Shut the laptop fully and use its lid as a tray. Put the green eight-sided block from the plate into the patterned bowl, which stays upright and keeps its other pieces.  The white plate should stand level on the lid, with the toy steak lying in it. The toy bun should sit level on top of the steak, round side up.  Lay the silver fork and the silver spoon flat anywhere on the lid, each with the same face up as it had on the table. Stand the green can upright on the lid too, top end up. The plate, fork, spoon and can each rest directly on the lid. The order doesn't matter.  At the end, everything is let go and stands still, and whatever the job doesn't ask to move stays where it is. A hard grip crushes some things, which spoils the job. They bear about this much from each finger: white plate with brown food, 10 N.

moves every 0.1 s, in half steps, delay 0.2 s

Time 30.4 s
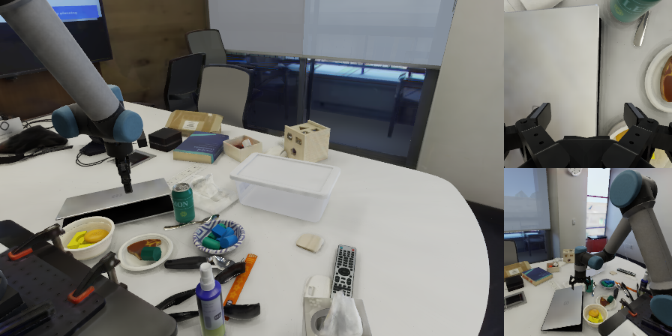C527 R398633473500600501538501408085

R492510493
R495504492
R497504492
R496504494
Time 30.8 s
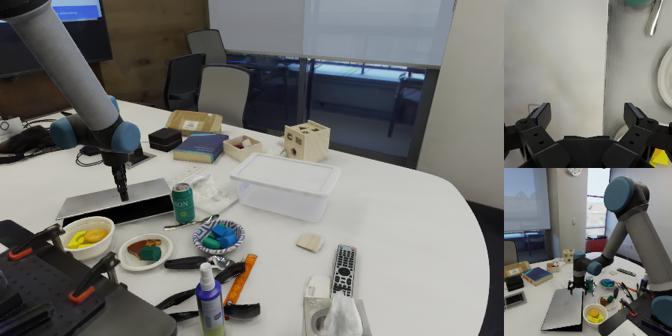C527 R394638473500600500538500408085

R497502497
R497502497
hold
hold
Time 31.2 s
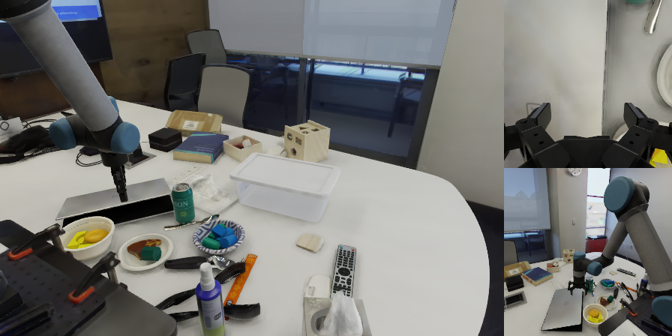C527 R394639472500600500538500408085

hold
hold
R500500500500498500460
R500500500500498500460
R500510500500500500460
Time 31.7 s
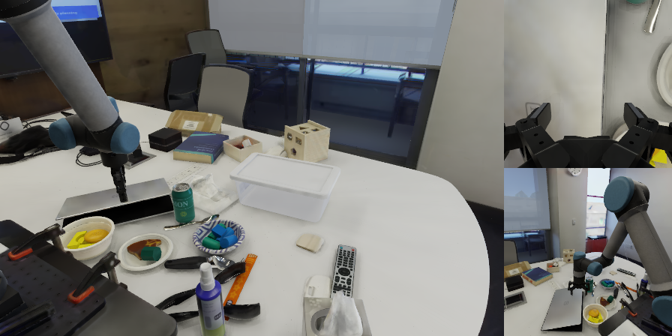C527 R394639472500600500538500408083

R500520500500500500460
R500526500500500500460
R502524501500498500470
R501522503500500500485
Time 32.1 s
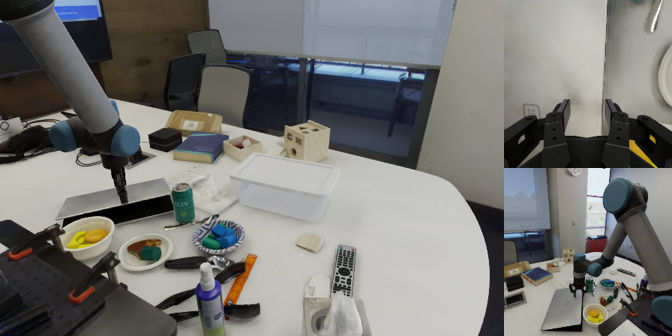C527 R394641472500600500539500408027

R501520503
R503516503
R503512503
R502512505
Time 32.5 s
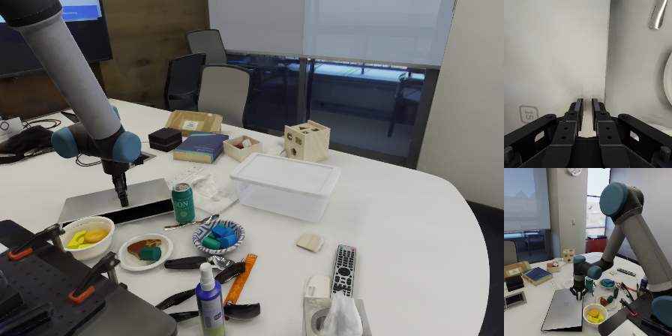C527 R394645471500600499538499408012

R502512505
R502512505
R502510505
R504508506
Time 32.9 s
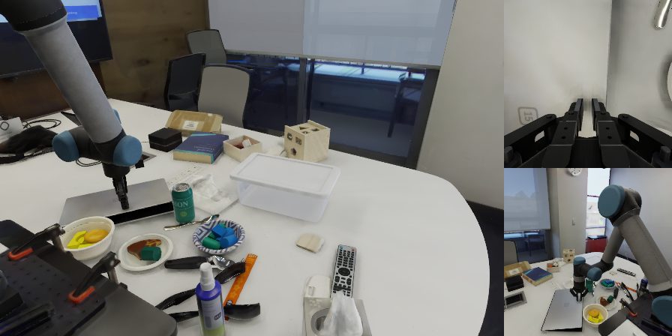C527 R393648471500600499538499408012

R504506506
R502506505
R502506505
R502506505
